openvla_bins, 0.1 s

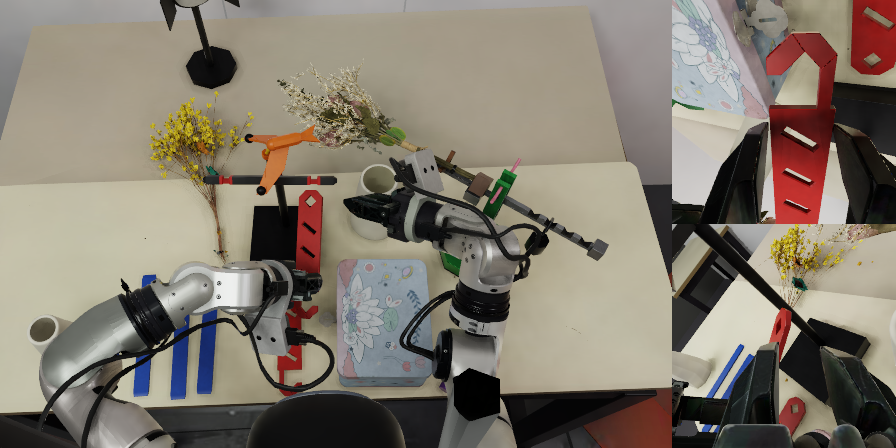R 29 -31 793, -80 -25 55, 60 -23 77, 23. L -44 81 811, 40 5 92, -92 -3 40, 35. Camera 864, -1 -46 -89

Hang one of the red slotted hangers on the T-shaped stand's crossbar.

127 130 128 124 123 133 68 128 128 128 129 128 128 0
